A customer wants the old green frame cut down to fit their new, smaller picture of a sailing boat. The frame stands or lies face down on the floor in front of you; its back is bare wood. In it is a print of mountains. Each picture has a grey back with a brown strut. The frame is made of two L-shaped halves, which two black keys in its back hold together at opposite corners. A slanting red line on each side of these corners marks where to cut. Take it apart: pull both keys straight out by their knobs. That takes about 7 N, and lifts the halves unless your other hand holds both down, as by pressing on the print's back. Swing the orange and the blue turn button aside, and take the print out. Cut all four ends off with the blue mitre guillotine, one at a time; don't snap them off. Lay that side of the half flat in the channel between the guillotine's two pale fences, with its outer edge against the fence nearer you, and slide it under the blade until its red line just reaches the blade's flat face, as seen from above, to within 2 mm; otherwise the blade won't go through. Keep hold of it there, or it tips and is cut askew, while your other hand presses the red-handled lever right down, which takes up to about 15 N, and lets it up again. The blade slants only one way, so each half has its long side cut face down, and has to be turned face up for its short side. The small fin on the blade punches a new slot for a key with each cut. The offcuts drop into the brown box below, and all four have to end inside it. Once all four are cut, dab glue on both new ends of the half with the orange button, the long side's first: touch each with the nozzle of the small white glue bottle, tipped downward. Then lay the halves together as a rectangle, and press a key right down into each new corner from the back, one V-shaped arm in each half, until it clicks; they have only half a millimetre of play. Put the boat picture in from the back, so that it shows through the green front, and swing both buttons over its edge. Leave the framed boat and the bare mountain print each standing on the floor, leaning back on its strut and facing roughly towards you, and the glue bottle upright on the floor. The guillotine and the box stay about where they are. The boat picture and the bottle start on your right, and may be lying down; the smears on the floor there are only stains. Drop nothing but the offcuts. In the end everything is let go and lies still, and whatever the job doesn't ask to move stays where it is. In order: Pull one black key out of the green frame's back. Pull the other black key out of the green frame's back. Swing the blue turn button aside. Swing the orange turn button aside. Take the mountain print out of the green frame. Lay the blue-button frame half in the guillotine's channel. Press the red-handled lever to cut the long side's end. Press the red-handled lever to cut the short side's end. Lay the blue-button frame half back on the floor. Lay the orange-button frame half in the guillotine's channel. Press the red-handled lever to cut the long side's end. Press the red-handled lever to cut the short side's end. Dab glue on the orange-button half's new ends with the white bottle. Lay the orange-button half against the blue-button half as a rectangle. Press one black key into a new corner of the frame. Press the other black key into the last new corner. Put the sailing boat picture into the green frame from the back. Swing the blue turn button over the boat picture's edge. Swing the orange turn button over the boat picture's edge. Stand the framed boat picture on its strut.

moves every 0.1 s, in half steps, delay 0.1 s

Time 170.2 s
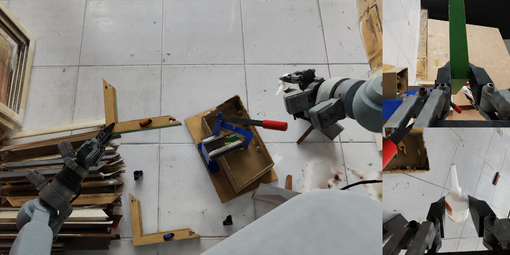C569 R556704363465575556459434563029e651620271 L452733347559488580492401491020e424681220

R439470511519470484500
R438478508519470484500
R435480505519470484500
R434488503520470485500
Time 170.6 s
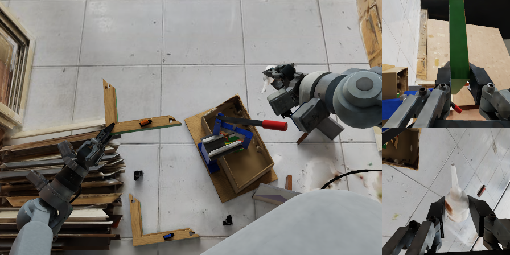C569 R545700365463572559440433544029e648616285 L452733347559488580492401491020e424681220

R434492503520470485500
R435500498522472486500
R435502498524472487500
R434512493523474489500
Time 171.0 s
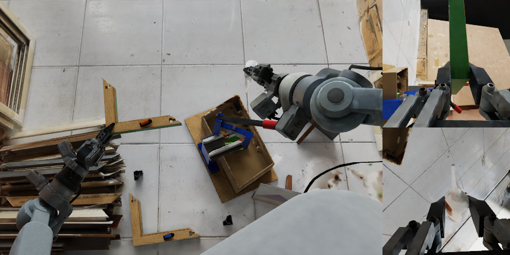C569 R533700366459566563426435520029e641610301 L452733347559488580492401491020e424681220

R433514494526474491500
R434520490529474491500
R436524489529478491500e435518574
R436528487529478494500e466578535
